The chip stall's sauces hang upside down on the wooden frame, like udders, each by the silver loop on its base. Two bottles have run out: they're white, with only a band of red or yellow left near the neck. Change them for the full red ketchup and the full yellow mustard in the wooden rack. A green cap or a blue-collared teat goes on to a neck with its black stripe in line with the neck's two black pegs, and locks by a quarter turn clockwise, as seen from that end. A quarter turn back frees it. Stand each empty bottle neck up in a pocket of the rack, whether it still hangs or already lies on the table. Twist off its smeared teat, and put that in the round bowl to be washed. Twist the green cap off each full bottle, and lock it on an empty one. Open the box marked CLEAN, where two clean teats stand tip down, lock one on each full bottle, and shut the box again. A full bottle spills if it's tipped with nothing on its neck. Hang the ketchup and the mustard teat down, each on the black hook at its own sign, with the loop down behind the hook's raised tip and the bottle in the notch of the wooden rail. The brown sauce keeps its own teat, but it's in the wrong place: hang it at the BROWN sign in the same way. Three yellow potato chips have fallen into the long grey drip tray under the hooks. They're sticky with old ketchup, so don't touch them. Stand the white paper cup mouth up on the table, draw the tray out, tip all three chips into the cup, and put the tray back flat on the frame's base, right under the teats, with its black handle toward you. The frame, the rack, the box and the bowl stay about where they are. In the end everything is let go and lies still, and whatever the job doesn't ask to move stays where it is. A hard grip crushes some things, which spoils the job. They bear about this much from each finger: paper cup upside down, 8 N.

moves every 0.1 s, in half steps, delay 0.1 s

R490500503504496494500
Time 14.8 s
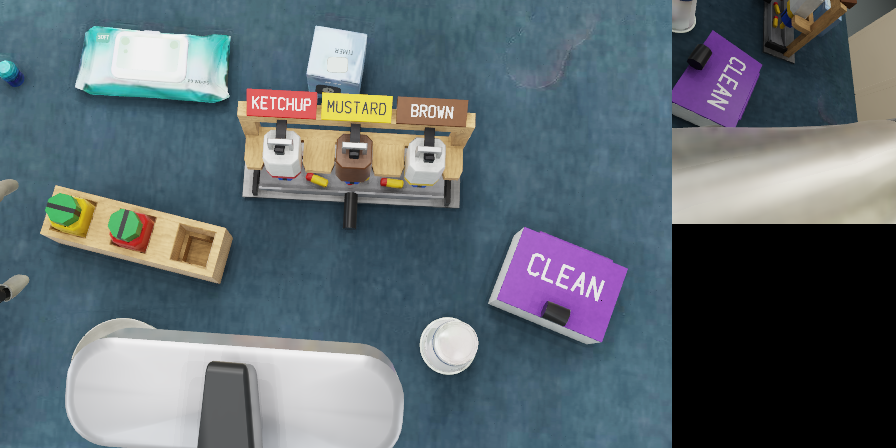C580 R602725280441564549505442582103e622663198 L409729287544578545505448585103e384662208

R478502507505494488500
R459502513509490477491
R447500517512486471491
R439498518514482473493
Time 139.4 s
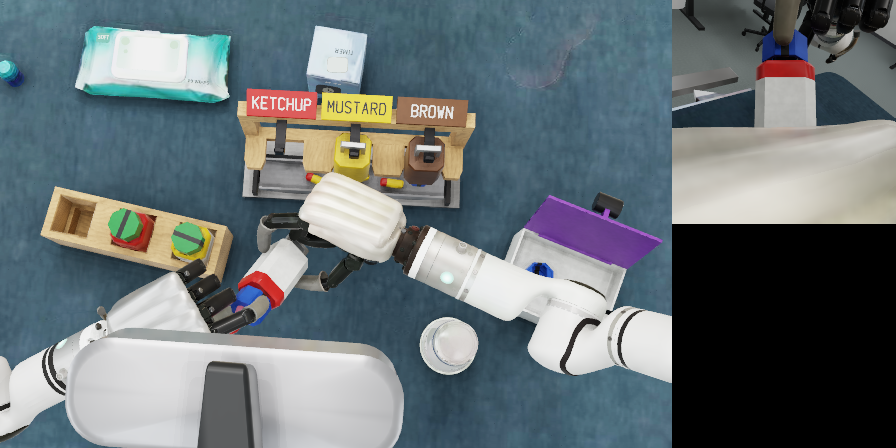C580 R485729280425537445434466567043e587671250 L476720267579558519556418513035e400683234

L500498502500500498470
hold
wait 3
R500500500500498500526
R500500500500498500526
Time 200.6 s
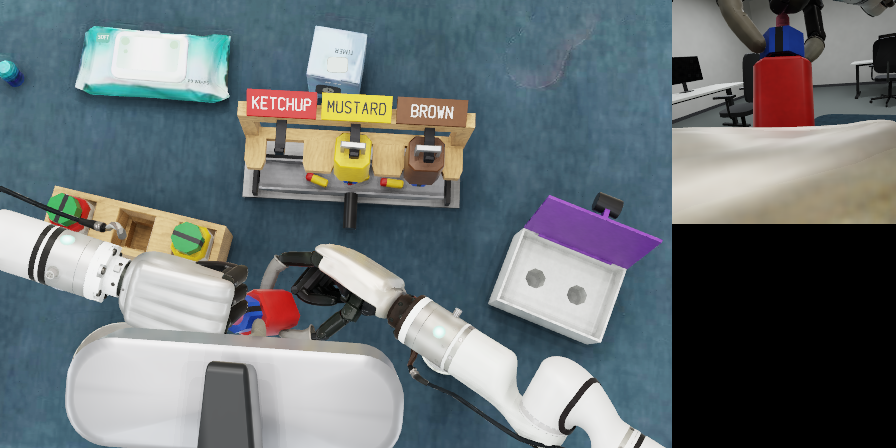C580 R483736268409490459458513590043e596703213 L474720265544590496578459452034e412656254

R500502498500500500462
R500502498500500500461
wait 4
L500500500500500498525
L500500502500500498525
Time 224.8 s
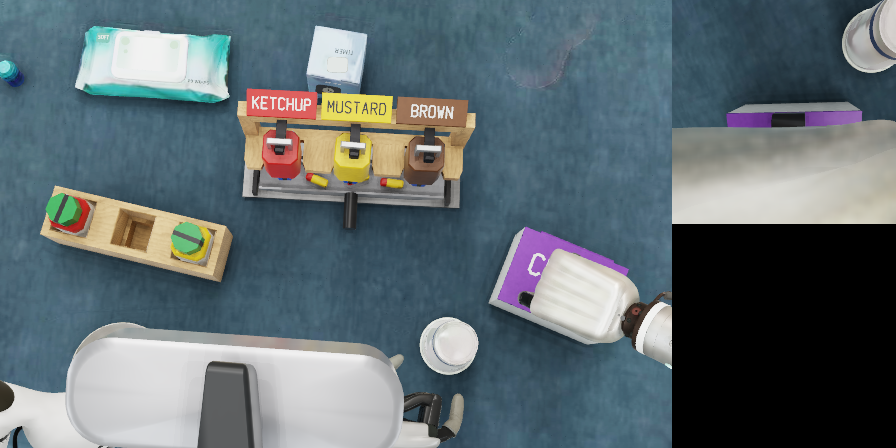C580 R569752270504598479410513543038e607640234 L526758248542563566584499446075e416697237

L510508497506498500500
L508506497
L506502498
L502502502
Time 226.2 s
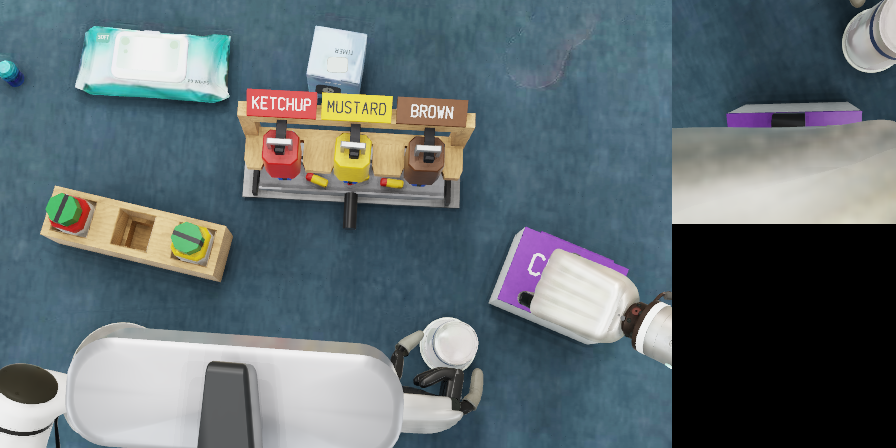C580 R569752270504598479410513543039e607640234 L534763257541561568585501447075e425700240

L515504515500500498476
L504500504500500498476
L500500500500500500490
hold
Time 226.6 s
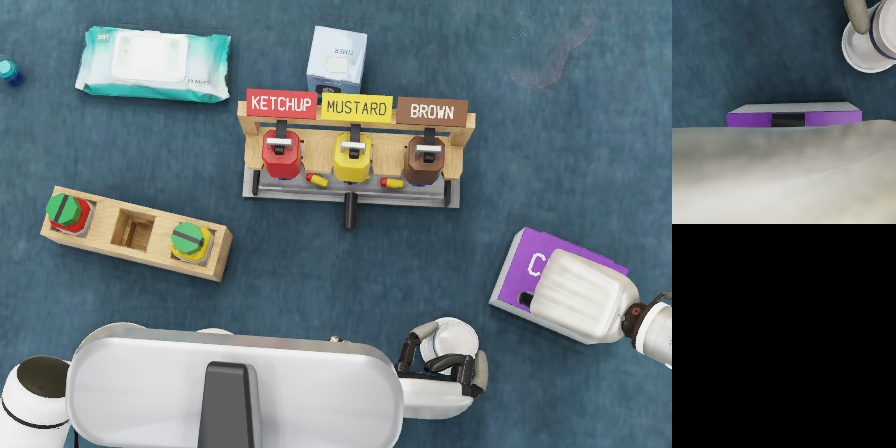C580 R569752270504598479410513543039e607640234 L536763260542560568585500447056e429700242

hold
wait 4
L496482502
L492464504
L481456515
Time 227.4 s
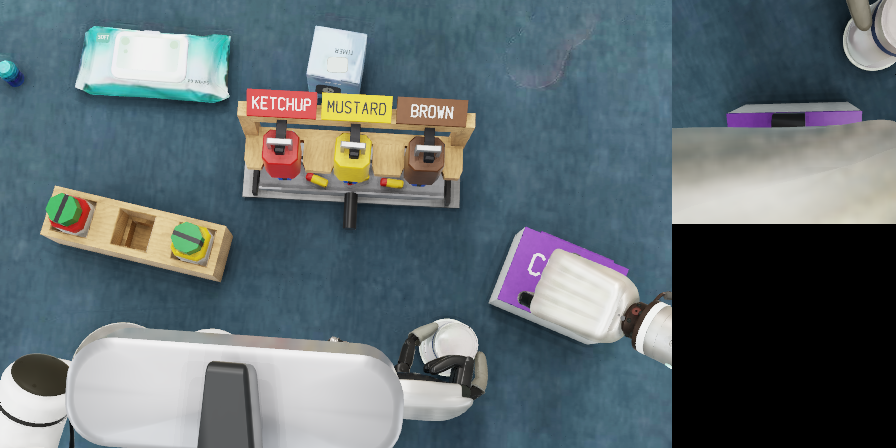C580 R569752270504598479410513543039e607640234 L536761260542561567585501447056e427699242

L469460522
L479478517e483472517
L493492508e499488510
hold
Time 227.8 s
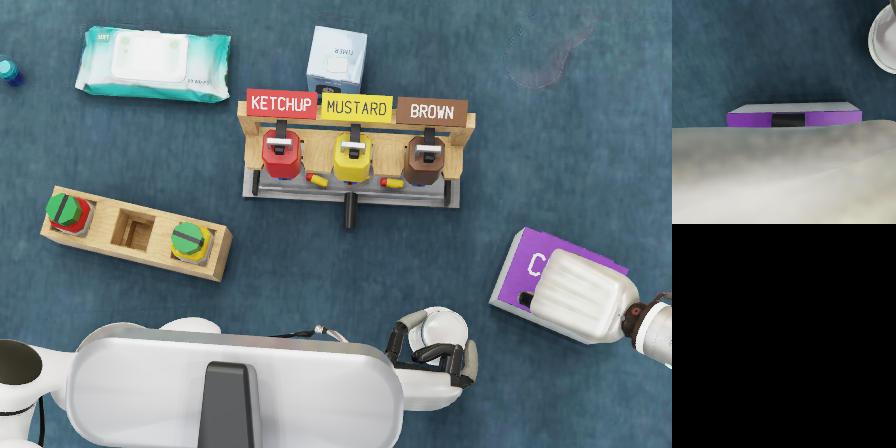C580 R569752270504598479410513543039e607640234 L532755263542560568585501447056e423693245

hold
hold
R490492499504498502511
R480484499510496505511
R470474500515496509514 L500500500492498497500
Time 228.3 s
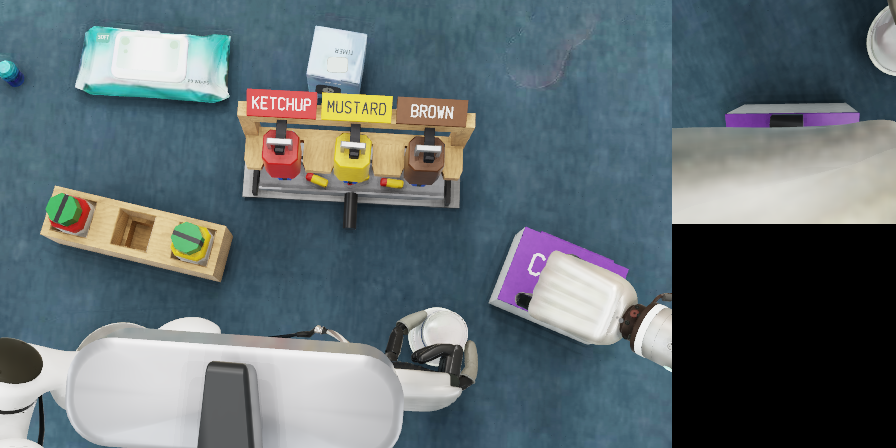C580 R568751270503598481410511542044e607640233 L532755263542561568585501447056e423693246

R464470500517496509511 L498500498486496495500
R456466501519496511514 L498500498478494493500
R454462501521496515511 L498500496467492490500
R454460499523496515514 L496500496465490488500
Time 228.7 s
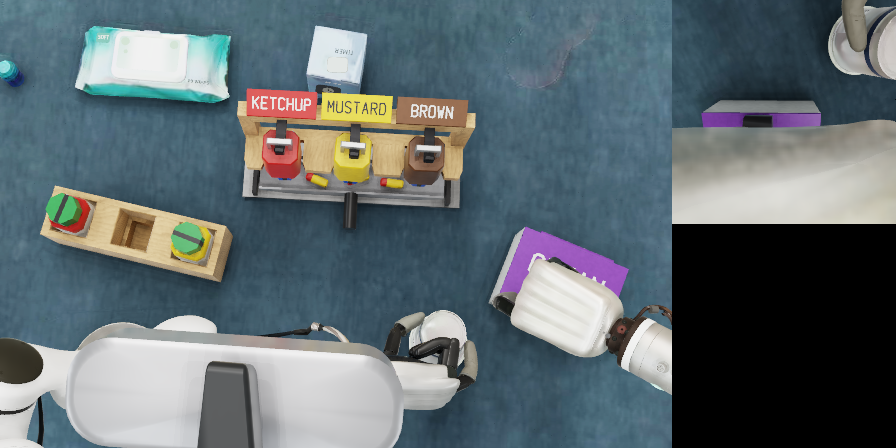C580 R560745270497600495408499538058e610641230 L531755263542568560587490451056e423693245

R452462497523494513511 L496498494467490488500
R450462497521494515514 L496498496467490488500
R450460499521494515511 L496500498467490488500
R448460499521494515513 L496500496465490490500
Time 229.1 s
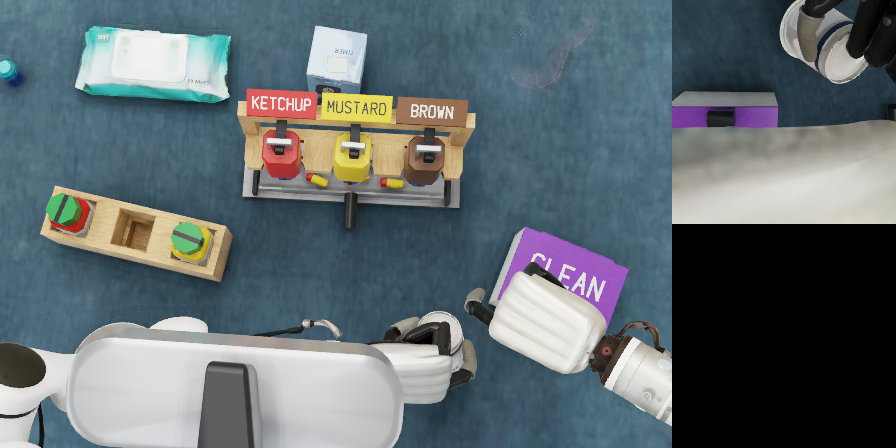C580 R550737270488599511407485532073e613644227 L530754262544578545588471462056e423695244

R448462499521494515511 L496500496465490490500
R450462497523494513511 L494500498467490488500
R450460497523494513507 L494500498467490488500
R450460497521494515505 L494500498467488488500
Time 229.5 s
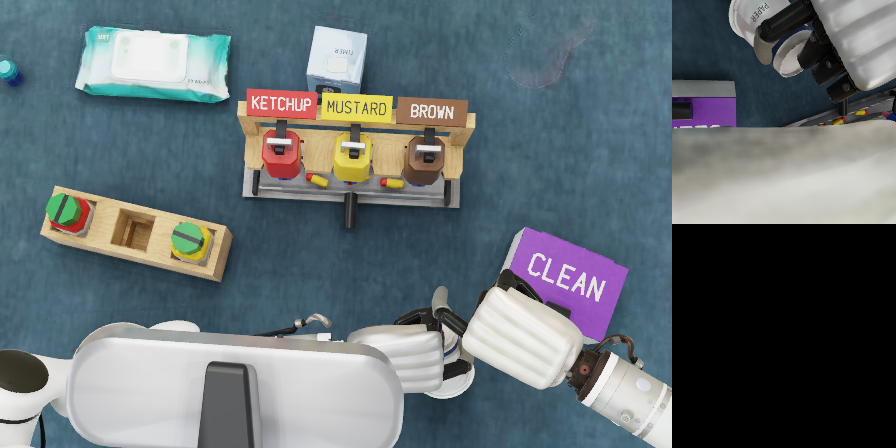C580 R540730270479594527407472524085e614650226 L529754261548583527587457478056e423696243

R450460499521494515500 L494502500465488490500
R454464499521494513500 L492504503465488490500
R458466499519494511500 L492502504467488488500
R466472498517496509500 L492502504467488488500
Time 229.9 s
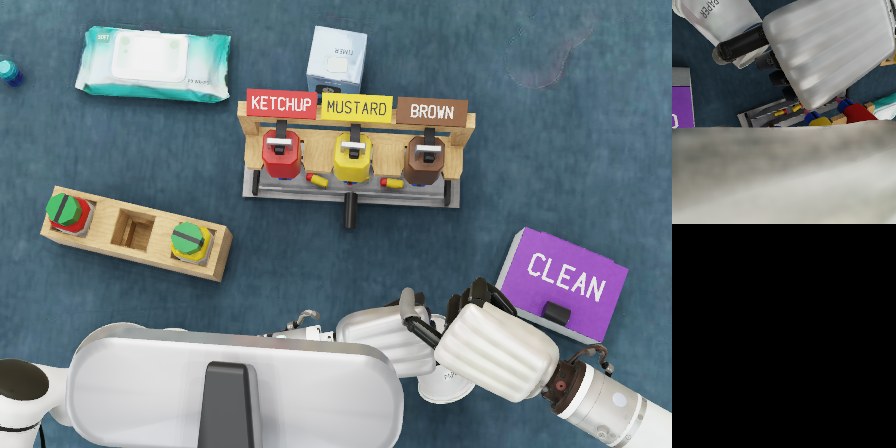C580 R530722269469586540409461515087e615656226 L527754262553584509584447497056e423698241

R470476500515496509500 L490502507467488488500
R482486499506498506500 L489504509467488488500
R496496502 L489506511467486490500
L489506513467486490500
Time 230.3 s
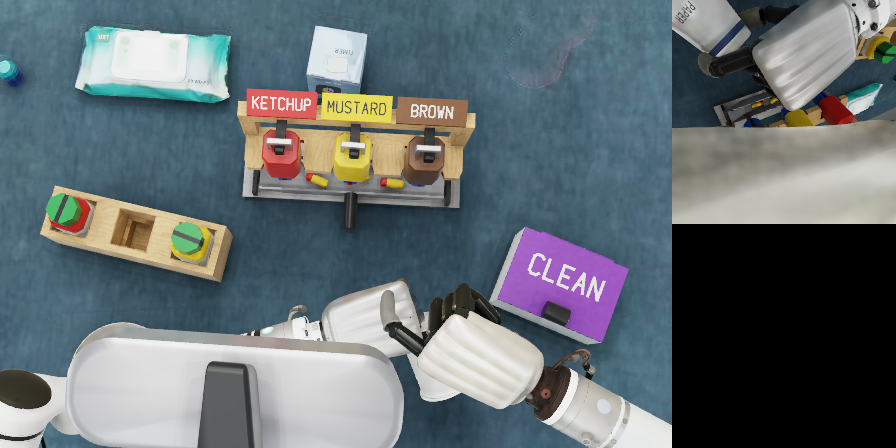C580 R526718269464582545411456509087e614660226 L525755263560579494579441519056e423700238

L487506513467486488500e506506496
L485508517469486488500e506506496
L485508519467486488500
L483506521467484490500
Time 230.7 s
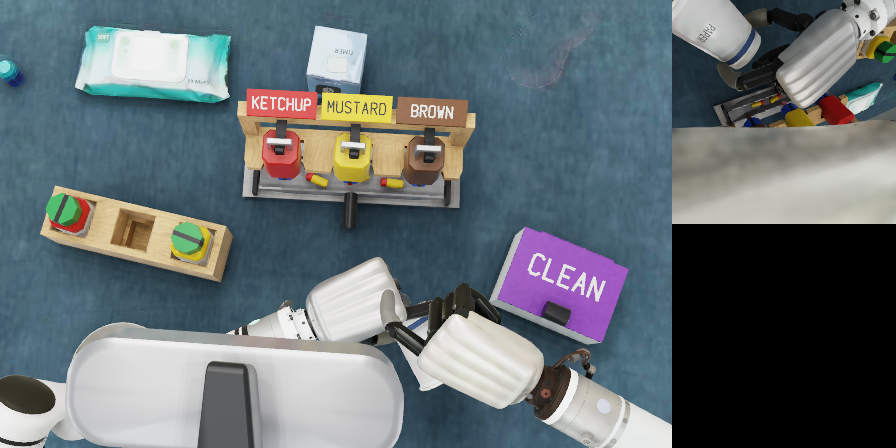C580 R526718269464582545411456509087e614660226 L522756266568571481571442541056e423702237

L483506523469484490500
L484504525469484488500
L484502525469484486500
L487496521469486484500
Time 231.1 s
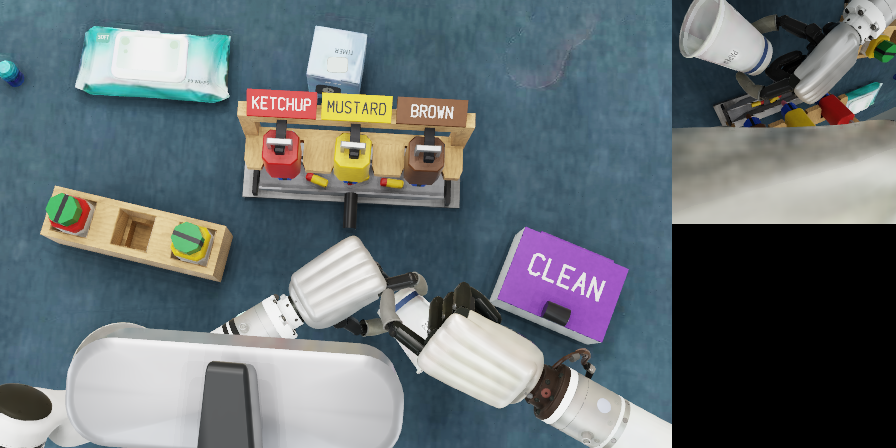C580 R526718269464582545411456509087e614660226 L518756271576559474560449561056e422703235

L487494521471486484500
L489490519471486482500
L493486516471488480500
L497478514473488478500
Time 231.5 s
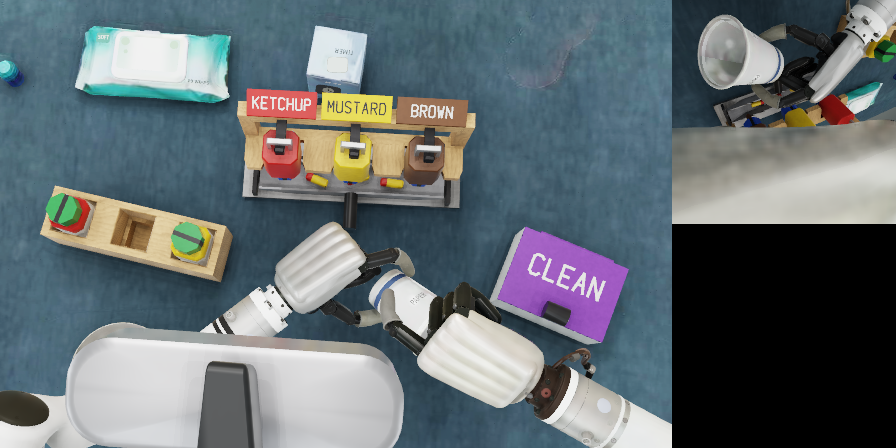C580 R526718269464582545411456509087e614660226 L516754275586541470548457577056e421703233

L497474514475488478500
L499470512474490476500e500500500
L501468510474490474500e500500502
L503464508476490473500
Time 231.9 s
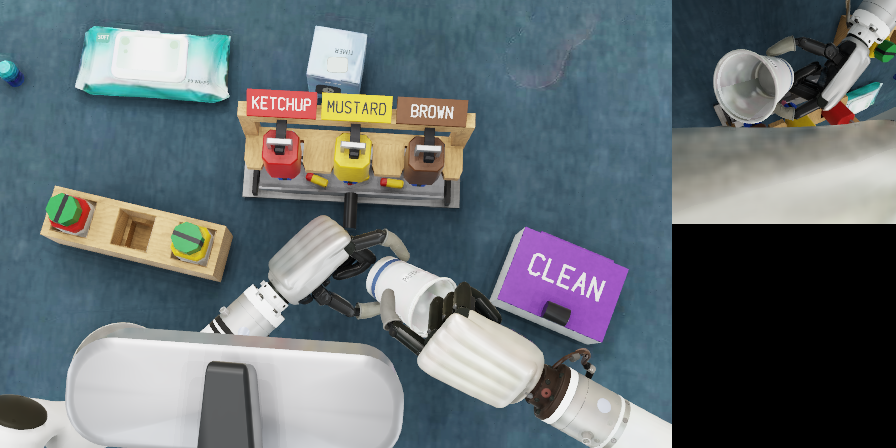C580 R526718269464582545411456509087e614660226 L515748278594519471534466588056e421704232

L502466506478492475500
L502478504487494485500
L500482504489494489500
L502480504487494485500
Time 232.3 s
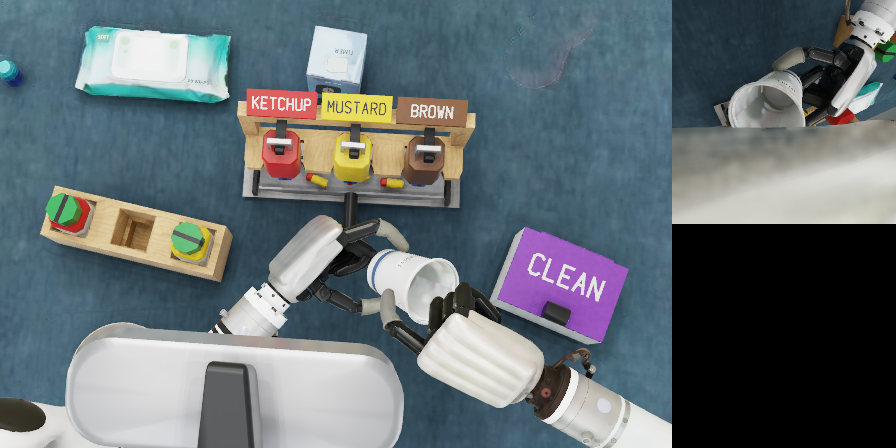C580 R526718269464582545411456509087e614660226 L516742279597502474525474593056e421704232

L500482506489496487500
L502486504491496489500
L502490502494496492500
L502490502492496493500
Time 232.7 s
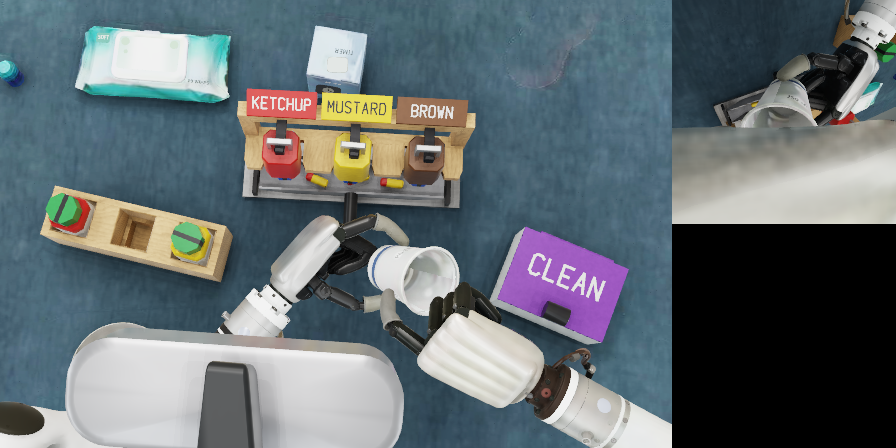C580 R526718269464582545411456509087e614660226 L516739280597492477521478595056e420705231

L500488504491498491500
L500488504491498491500
L500492504496496494500
hold
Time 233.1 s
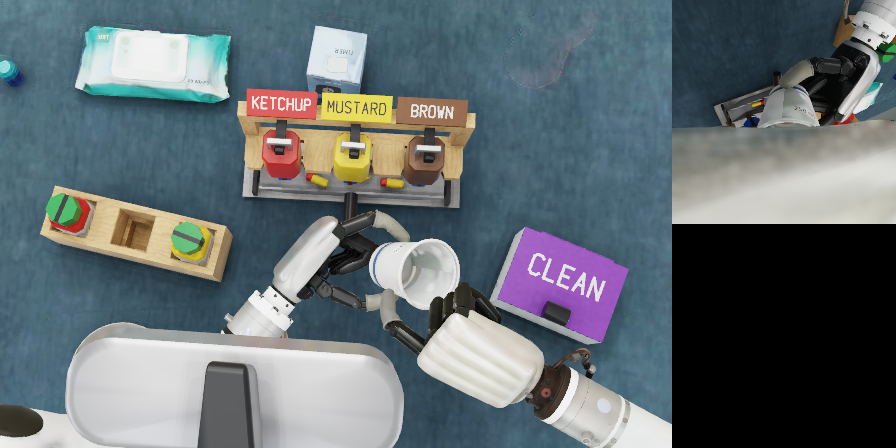C580 R526718269464582545411456509087e614660226 L516736280597485479518482597056e420705230

Le503496508
Le503496510
hold
hold
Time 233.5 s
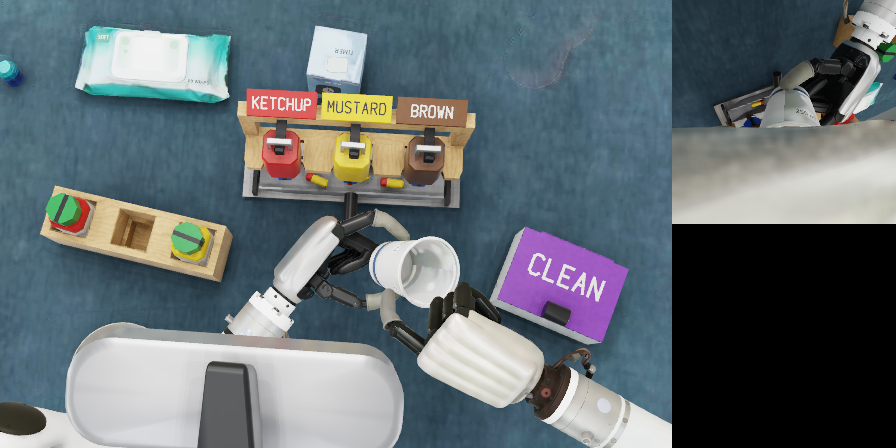C580 R526718269464582545411456509087e614660226 L516736280597483480517483597056e421705231

hold
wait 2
R497508514500500504500
R496516524502502506500
R494512526502502506500
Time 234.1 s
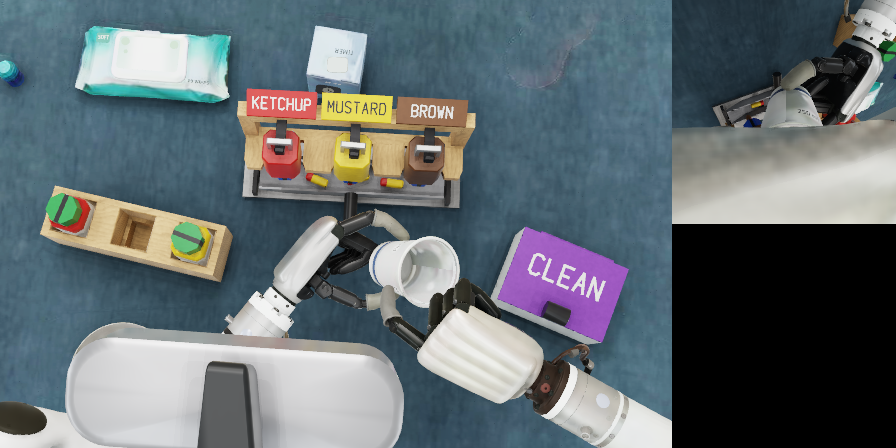C580 R526720271464581546411455510087e614662227 L516736280597484481517483597056e421705231

R495506514
R495504514
R495504514
R495504514
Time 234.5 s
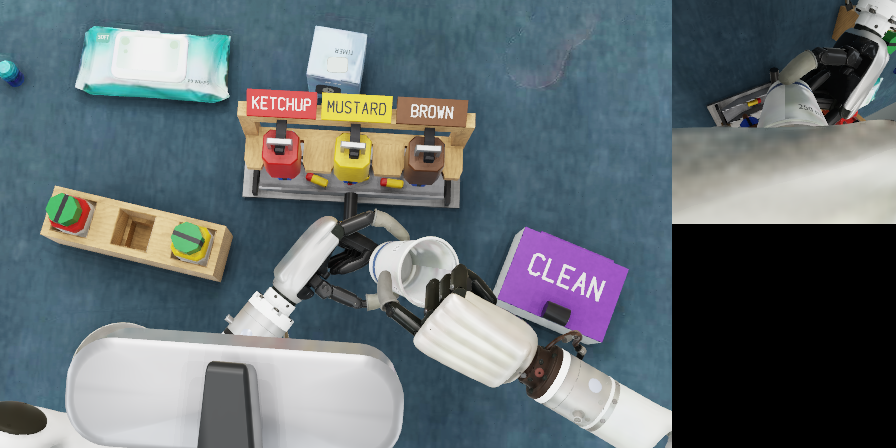C580 R525722275462580546412453510087e612665228 L516736280597484481517483597056e421705231

R495506512
R495506512
R497506512
R497504508
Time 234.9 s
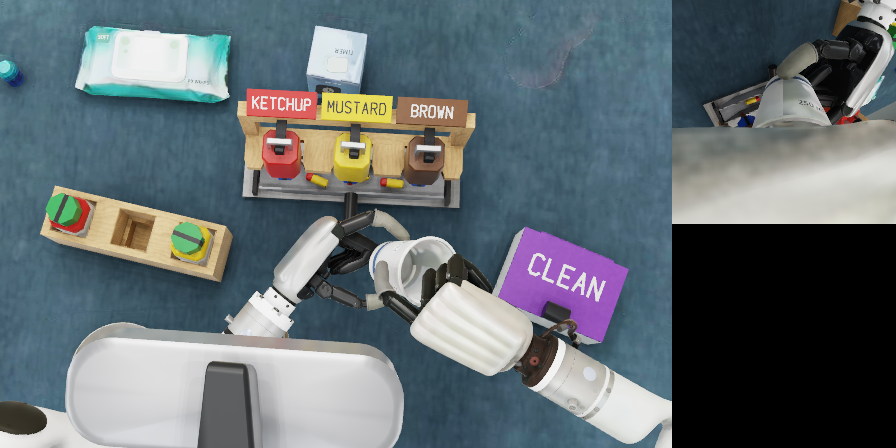C580 R524723277462580546412453510087e611667229 L516736280597484481517483597056e421705231

R498500504502500500476
R498500500502500500476
R498498500502500500492
hold
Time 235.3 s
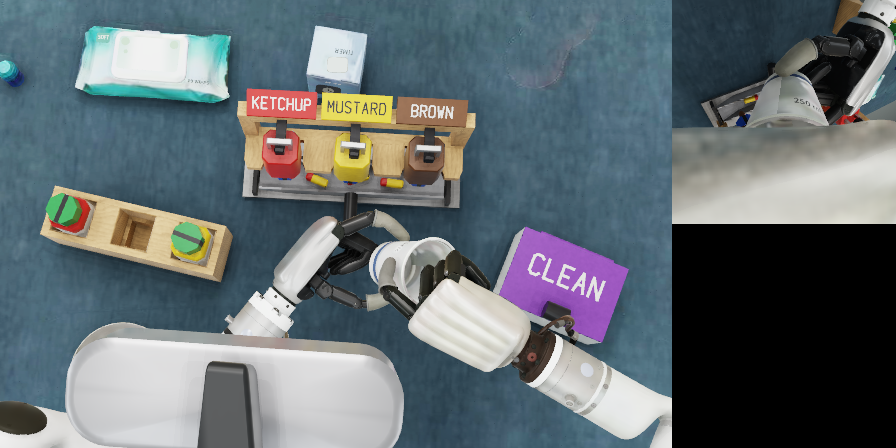C580 R524724278462580547412453510067e611667230 L516736280597484480517483597056e421705231

hold
hold
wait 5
L500500500500500500527
L500500500500500500527
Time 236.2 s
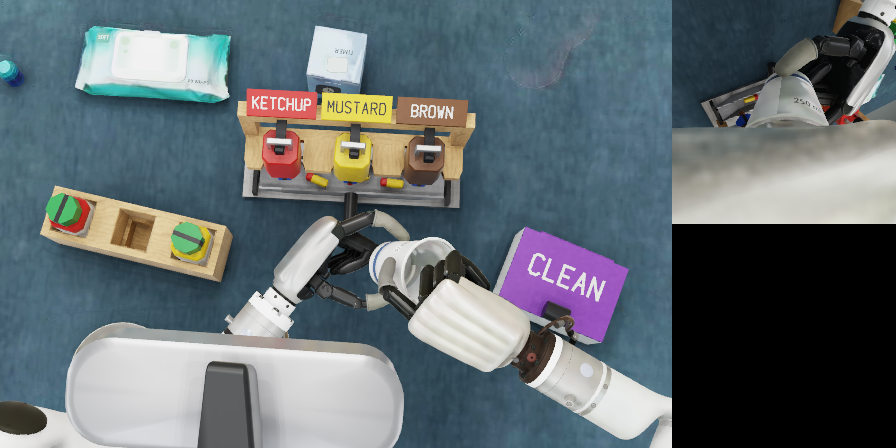C580 R524723278462580547412453510067e611667230 L516736280597484481517483597060e421705231

L500500500500500500514
L500500500500500500505
hold
hold
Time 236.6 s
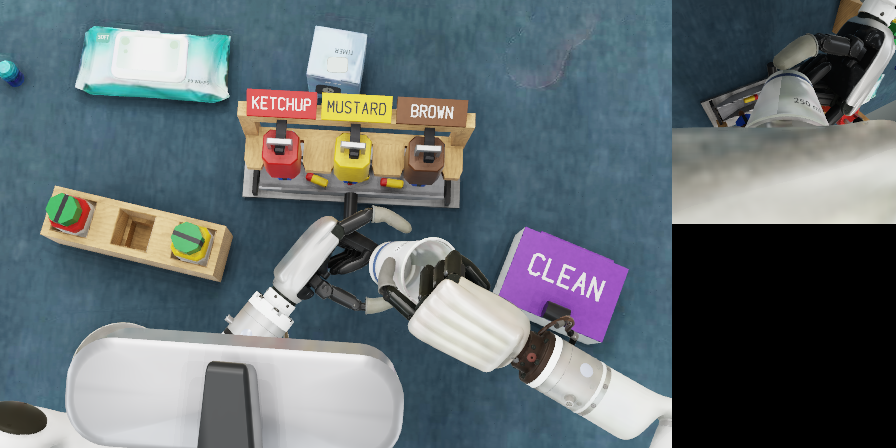C580 R524723278462580547412453510067e611667230 L516736280597484481517483597074e420704231

hold
L480496501
L462490502
L450490505
L448490503
R506518494498498494500 L468494502
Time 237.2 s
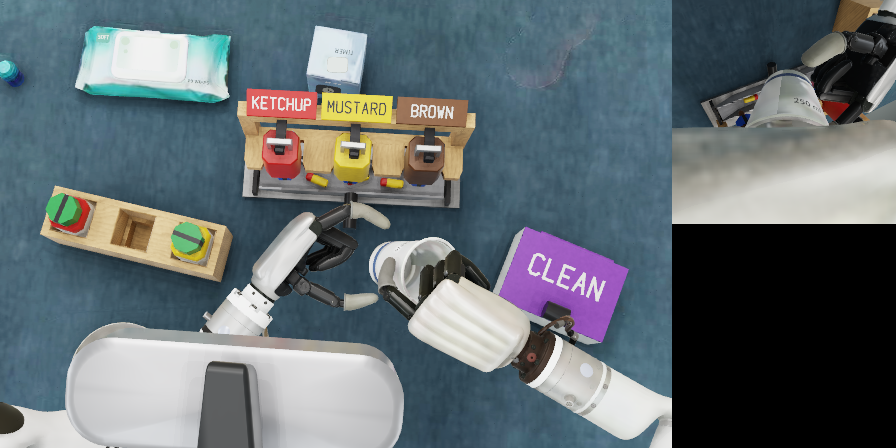C580 R524723278462580547412453510067e611667230 L508734281597483481516483597074e416702231

R509534489493498486500 L490500499
R515556481491496479500 L502500496
R517564479490496477500
R515558481491496479500
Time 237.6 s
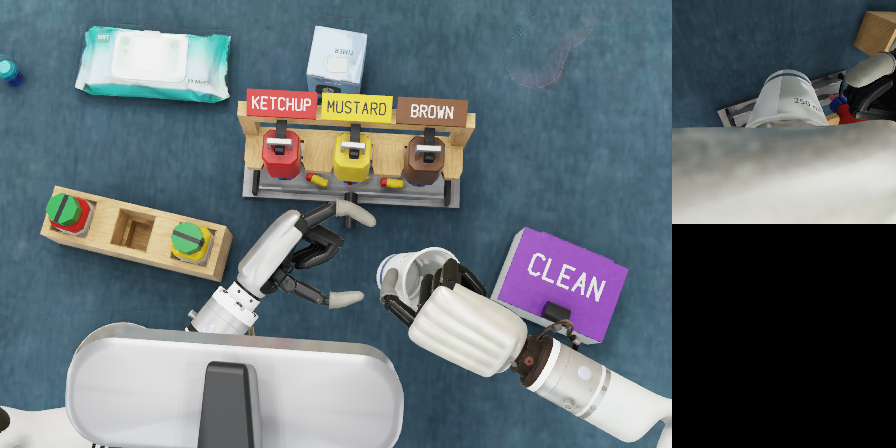C580 R526731275470585543408463510067e610666230 L506733282597483481516483597074e414700231

R515558481491498479500
R517564479490496475500
R515560479490496477500
R513552481491498481500
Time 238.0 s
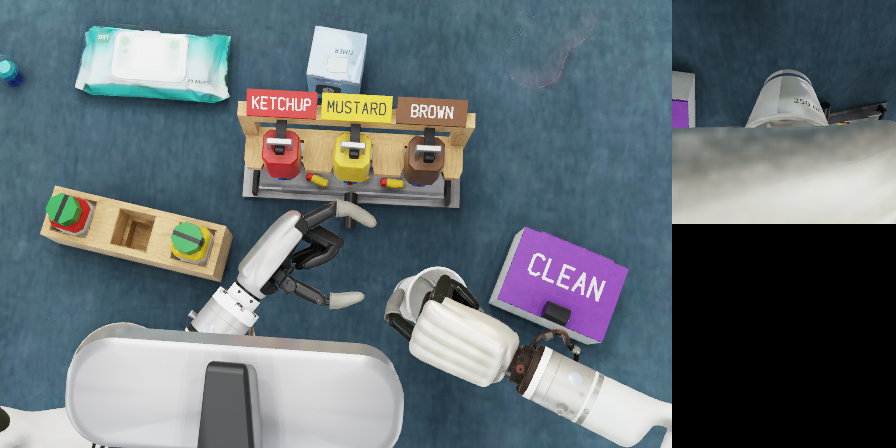C580 R529744272484592537403479510067e610665232 L506733281597483481516483597074e414700231

R513548481491498483500
R509544483493496484500
R507534486493498488500
R505526490495498490500
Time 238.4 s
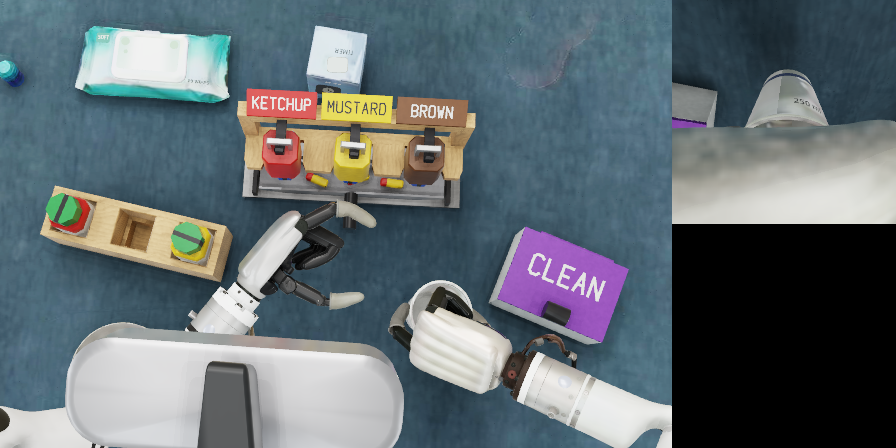C580 R532753269495595532401492509067e609665233 L506733281597484481517483597074e414700231

R503522492496498492500
R503520492496500494500
R503518492498500494500
R503516492498500494500
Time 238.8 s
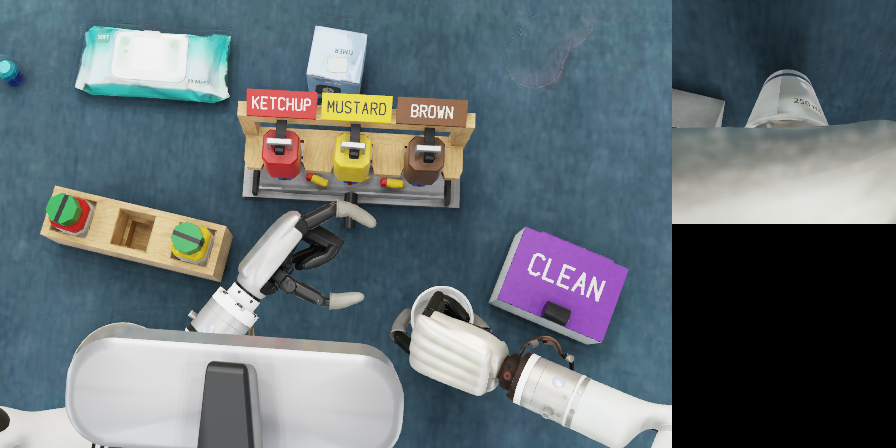C580 R533757268500595530400498508067e608665234 L506733281597484481517483597074e414700231

R501514492496500494500
R502514494
R500510496498498496500
R500506498
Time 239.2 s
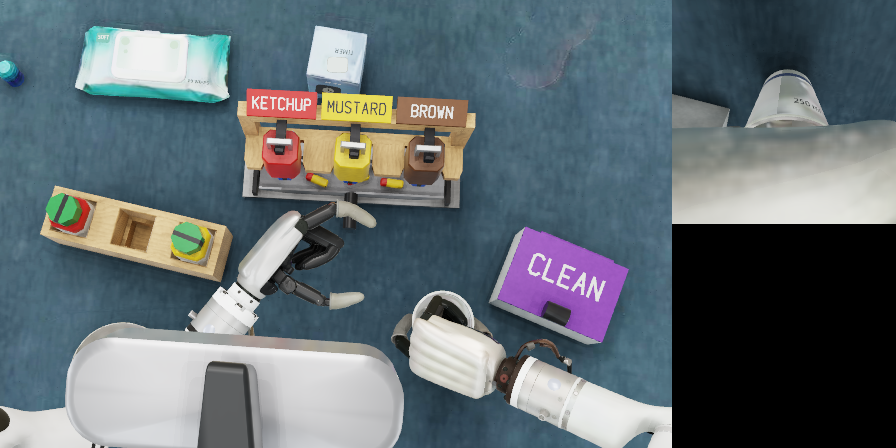C580 R533759267504596528400501508067e608666234 L506733281597484481517483597074e414700231

R500502498
hold
hold
R502508500
R502514500
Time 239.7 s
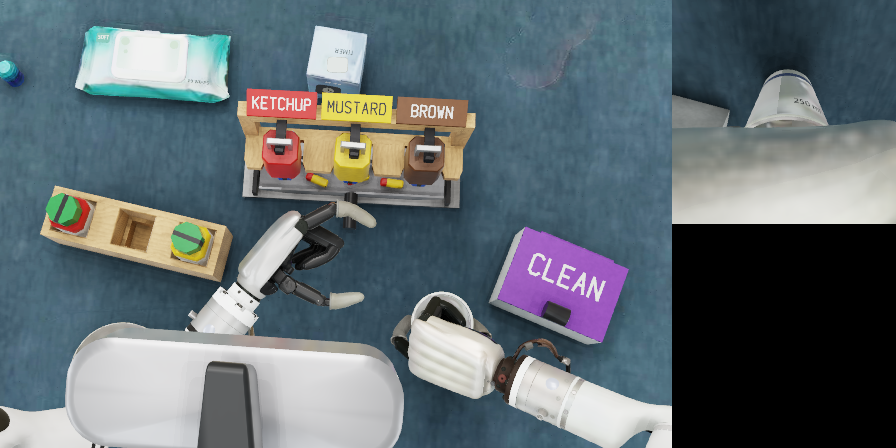C580 R533760266504596528400502507067e608666234 L506733281597484481517483597075e414700231

R500516498
R498514498
R500514498
R500514498
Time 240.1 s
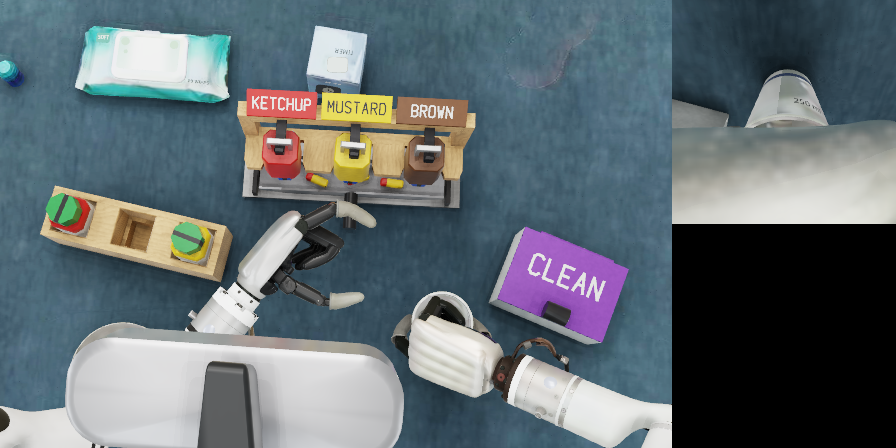C580 R533763267505596528400503507067e607668234 L506733281597484481517483597075e414700231

R500510496500500502521
R498504496500500502521
R500502498500500502511
R500500498
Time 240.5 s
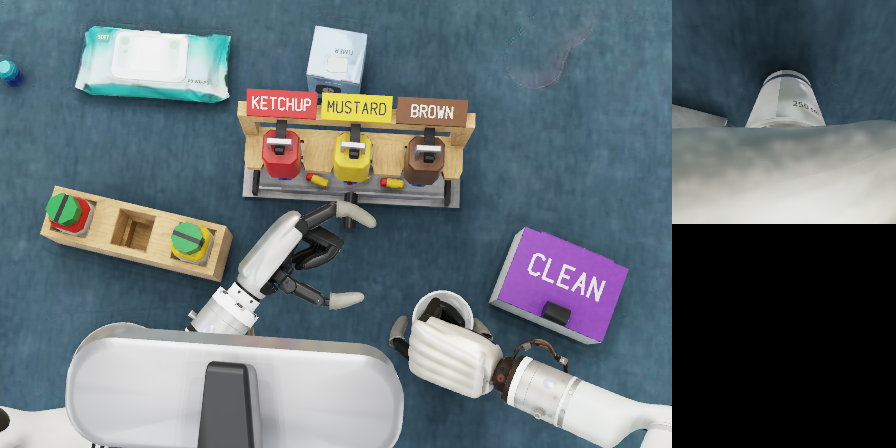C580 R533764267504596528400502507080e607670234 L506733281597484481517483597075e414700231

hold
hold
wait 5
R499486486 L480498503498498502500
R498470470 L462496504498494502500
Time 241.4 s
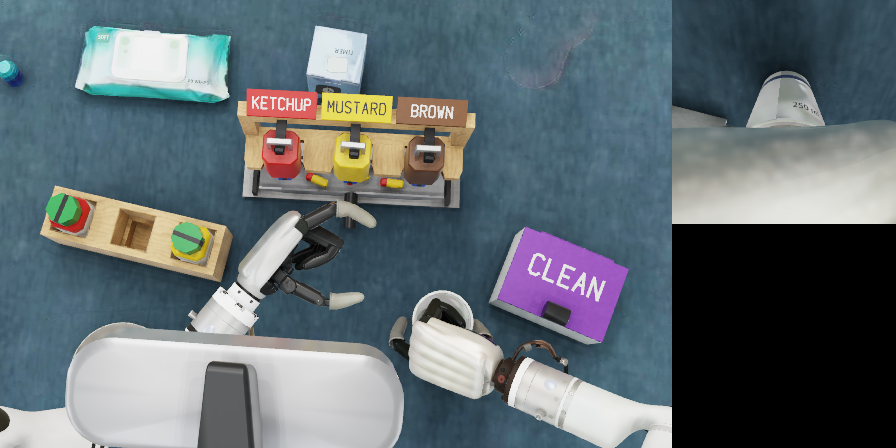C580 R533764266503596529400501507081e607670234 L505733281597484481517483597075e413700231

R491462485504500500500 L442496510498490502500
R482458505510500499500 L433494510498488502500
R479460513512500501500 L431494512498488504500
R472474532514498501488 L435494510498488504500
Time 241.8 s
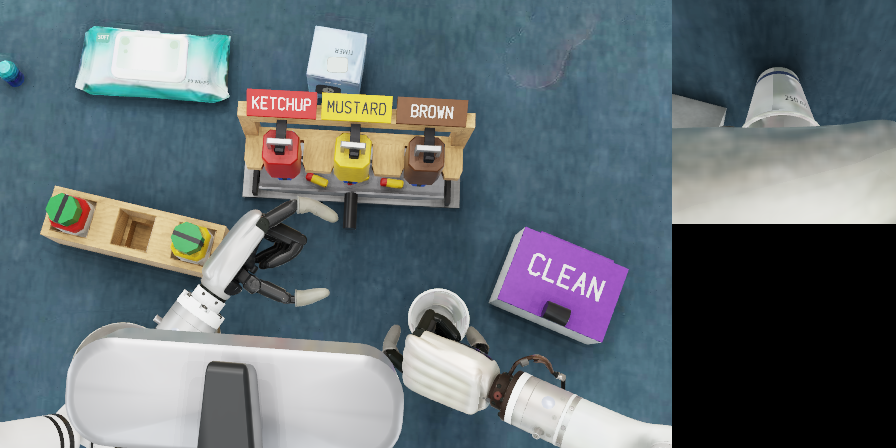C580 R530756264503594534400501506081e609667232 L494732283598486487511485598075e406696228

R465482552518498501488 L433494510498488502500
R460484561520496501495 L431494510498488502500
R474492536510498501500 L458496507498492502500
R472504536508498499485 L458494507498492502500
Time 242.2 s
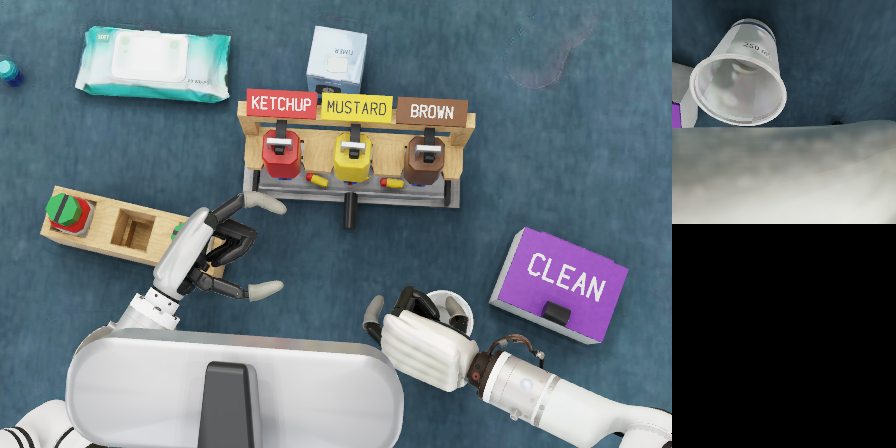C580 R524752273502589545400500504075e607670234 L481731284599488495504486599075e400691225

R463514548512498497485 L444494508498490502500
R453516555514498497500 L429494513498486504500
R457528549506500498485 L433492510498488502500
R459536547502502500485 L431492510498488502500
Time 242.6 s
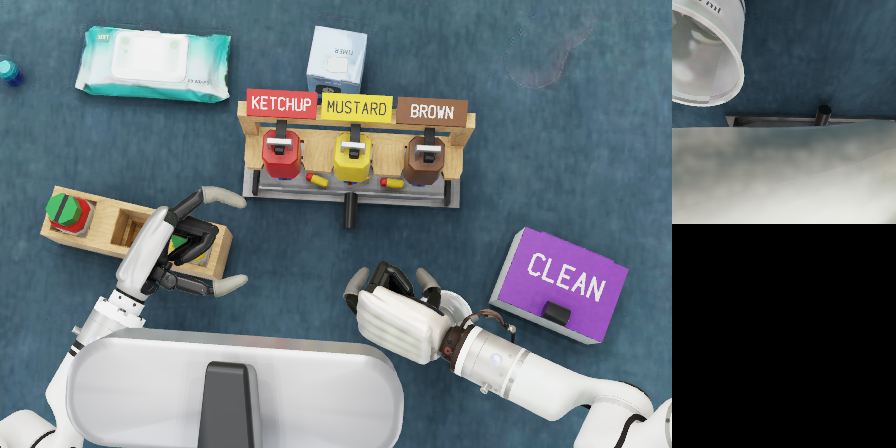C580 R517755282503586551400501503054e601676238 L470730286599489502497487599075e396686222

R461540547500504500500 L431494510498488504500
R476524528 L458496507500492502500
R476524528 L458496507500492502500
R470538540498504500500 L442494508498490502500
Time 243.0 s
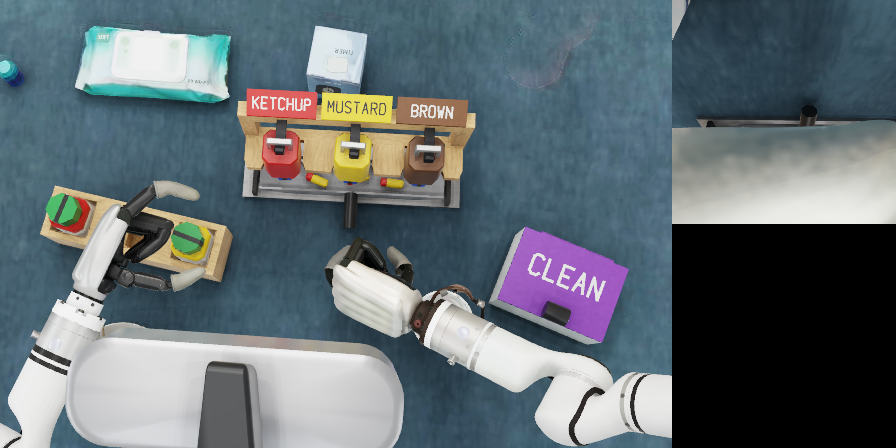C580 R511762289504586551400501505043e593682241 L458728287599491509490488599075e392682219

R467540542 L433492510498488504500
R477524523498502500500 L458496507498492502500
R487520521 L470498504500494502500
R492526527 L472496504
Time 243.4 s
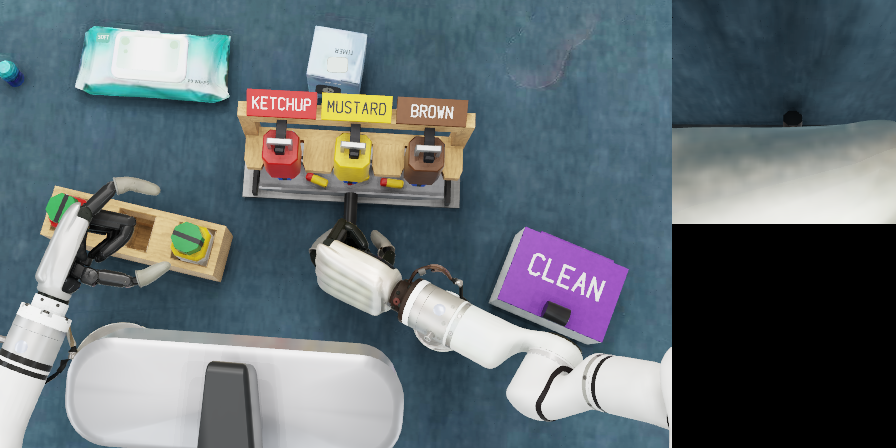C580 R506769296505587549400501507043e585687243 L449727289599493515485489598075e390678217

R494524524 L470496506500496502500
R493518516 L478498503500496502500
R497512510 L486498503
R499510510 L492498503
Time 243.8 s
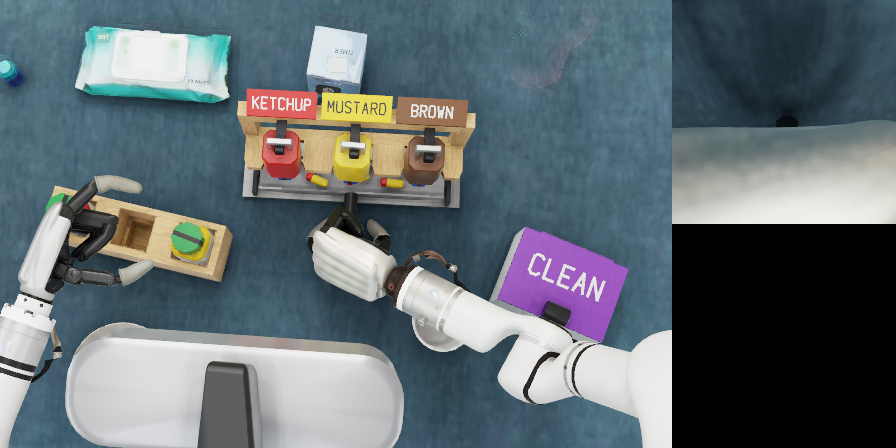C580 R505774300505587549400501508043e579690244 L444727289598494517483489598075e389677216

R499510510 L496498502
R499510510 L496498502
R499510510
R499510510
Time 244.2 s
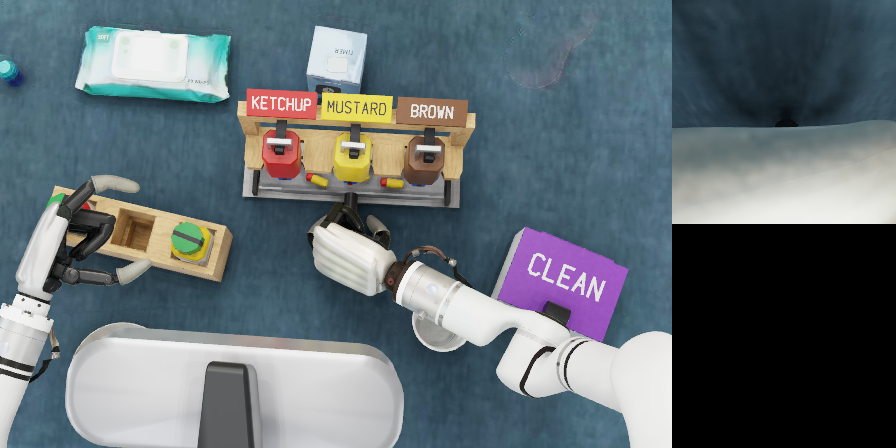C580 R505776302505587549400501508042e577691244 L444727289598494517482489598075e389677216

R499508510
R498504506500500500460
R498500502500500500460
R498500500500500500489
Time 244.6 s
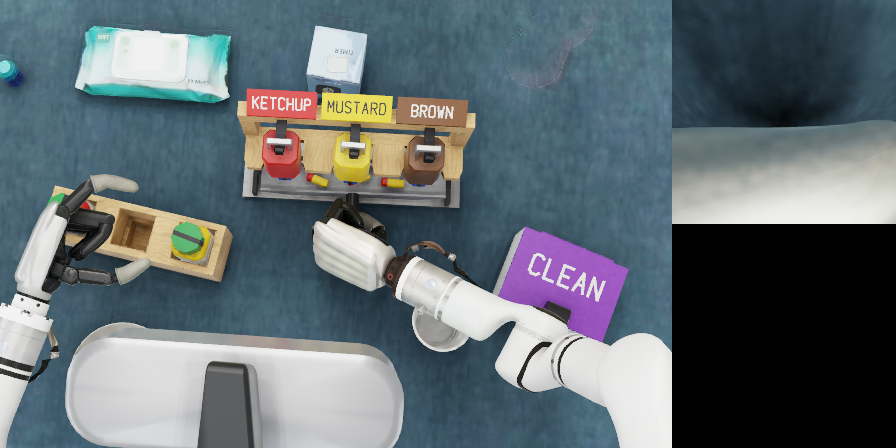C580 R505777304505587549400501507016e575693244 L443727289598494517482489598075e389677216

R498500500500500500488
R498500500500500500488
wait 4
R500498500
R500496500
R501494482
R500494466
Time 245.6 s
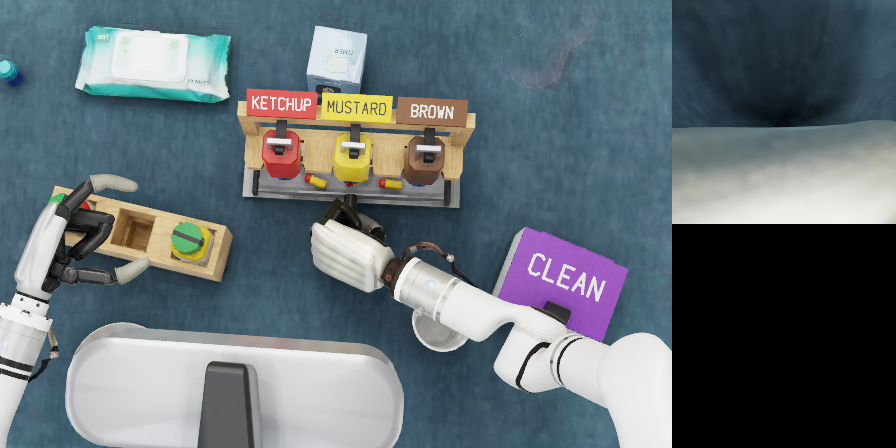C580 R504777303505587550400502507017e576692244 L443727289598494517482489598075e389677216

R499490448
R500482440
R498462434500500506490
R498446430503498508490
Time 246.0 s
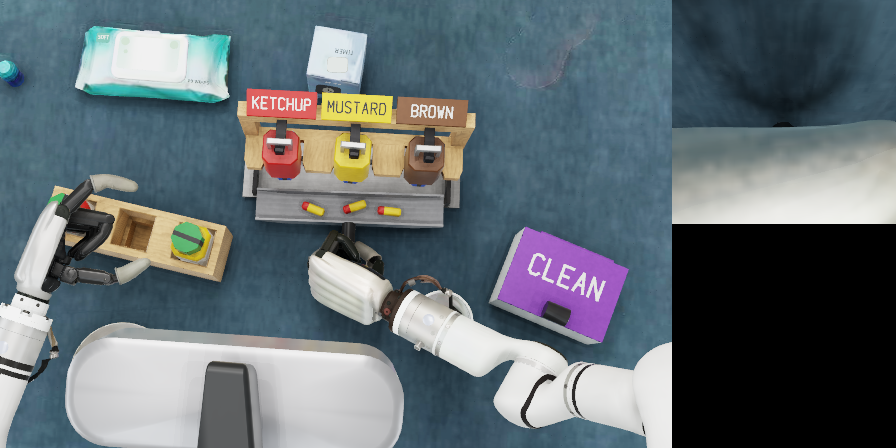C580 R504774291505586551400502506017e583692241 L443727289598494517482489598075e389677216

R497432428501494510490
R497426426497492512490
R500440432499492510490
R500460436499492508490
